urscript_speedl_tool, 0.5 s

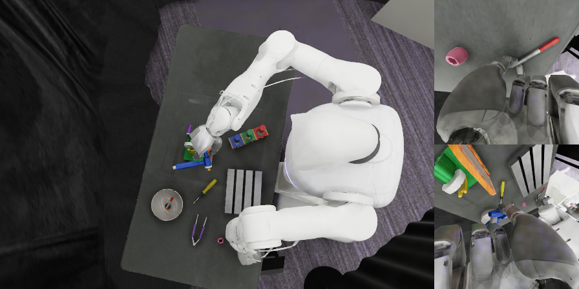R -43 1194 209, 4 98 -17, 99 -1 17, 13, tips -47 -78 195, -46 -99 193, -28 -72 101, -7 -73 95, 13 -82 86. L 122 1397 -171, 15 98 10, 54 0 -84, 4, tips -42 83 189, -42 95 189, -26 75 101, -7 77 96, 12 80 85. Camera 1402, 0 98 21, 100 0 0

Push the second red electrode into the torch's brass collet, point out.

speedl(in_tool([0.000, 0.000, 0.000, 0.00, 0.00, 0.00]), a=5) # right
rq_move(255) # right
set_thumb([0.000, 0.000, 0.000]) # right
set_index([0.000, 0.000, 0.000]) # right
set_middle([0.000, 0.000, 0.000]) # right
set_ring([0.000, 0.000, 0.000]) # right
set_little([0.000, 0.000, 0.000]) # right
speedl(in_tool([0.000, 0.000, 0.000, 0.00, -0.01, 0.00]), a=5) # left
rq_move(223) # left
set_thumb([-0.003, -0.006, 0.004]) # left
set_index([0.000, 0.000, 0.000]) # left
set_middle([0.000, 0.000, 0.000]) # left
set_ring([0.000, 0.000, 0.000]) # left
set_little([0.000, 0.000, 0.000]) # left
